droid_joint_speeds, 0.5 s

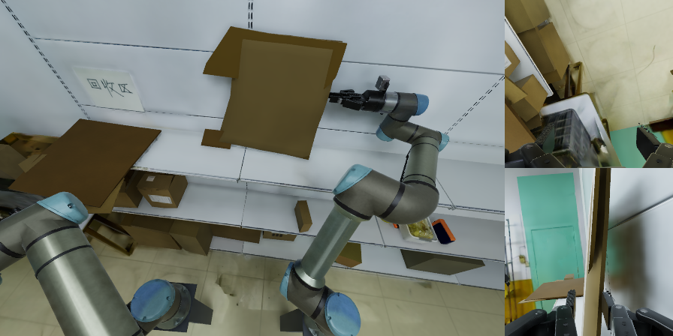R joints 58 -53 54 179 28 -173, 636 -270 818, 8 100 0, 99 -8 -11, 31. L joints 139 -127 113 -104 -83 -16, 97 667 632, 20 43 -88, -92 40 -2, 87. Camera -56 1 1184, 65 2 -76, 7 -100 3

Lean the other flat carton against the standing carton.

[-0.01, 0.01, -0.01, 0.00, 0.01, 0.00, 0.64, 0.00, 0.00, 0.00, 0.00, 0.00, 0.00, 0.00]
